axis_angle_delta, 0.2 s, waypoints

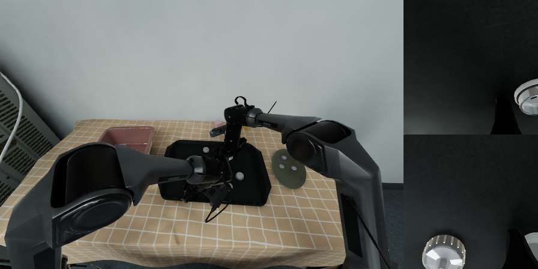R 396 -113 26, -5 -3 -100, 44 -90 1, 28. L 262 46 20, 26 35 -90, -81 59 0, 42. Camera -2 13 534, 73 -1 -68, -1 -100 0

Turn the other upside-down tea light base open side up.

right position: -0.5 0.3 -0.8; rotation: -0.32 0.93 0.17 1.8; gripper: 2.4
left position: 0.2 0.4 1.3; rotation: -0.79 0.61 0.05 2.3; gripper: 4.3
